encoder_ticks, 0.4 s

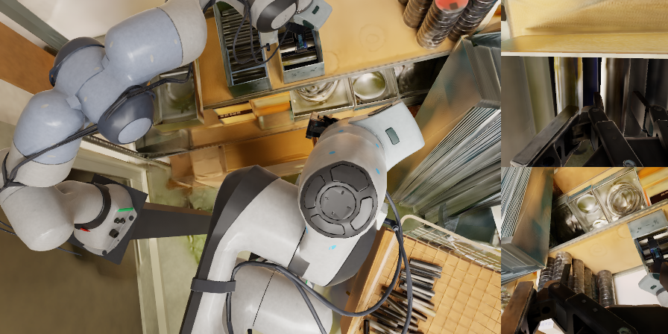R joints -1 -62 -9 -159 -5 126 -6, 352 -332 873, 47 1 -88, -3 100 -1, 87. L joints -32 55 2 -68 -4 122 32, 649 -108 525, -3 -1 -100, 87 50 -3, 36. Camera 162 -320 1505, 9 22 -97, 35 -92 -17
2039,1340,1951,237,1990,3481,1977,87,1683,2668,2076,1278,1997,3436,2411,36

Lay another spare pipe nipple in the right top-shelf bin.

2039,1340,1951,237,1990,3481,1977,88,1684,2652,2076,1276,1998,3417,2409,36
